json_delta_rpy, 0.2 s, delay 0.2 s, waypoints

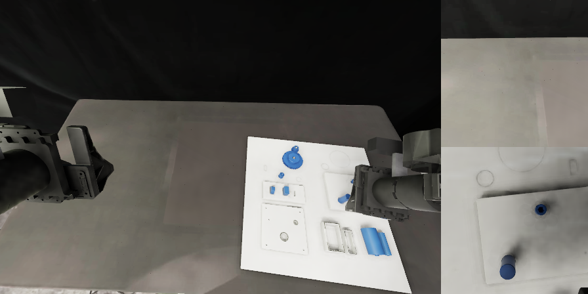R 318 -318 76, 31 -8 -95, -22 -98 1, 37. L 344 243 236, 78 -3 -62, -3 -100 1, 74. Camera 212 8 533, 52 1 -85, 1 -100 0

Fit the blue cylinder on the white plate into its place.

{"right": {"position": {"x": 8.0, "y": 0.1, "z": 2.0}, "rotation": {"roll": -0.1, "pitch": -1.0, "yaw": 0.8}}, "left": {"position": {"x": -0.1, "y": 0.0, "z": -0.5}, "rotation": {"roll": 0.0, "pitch": 0.1, "yaw": 0.0}}}
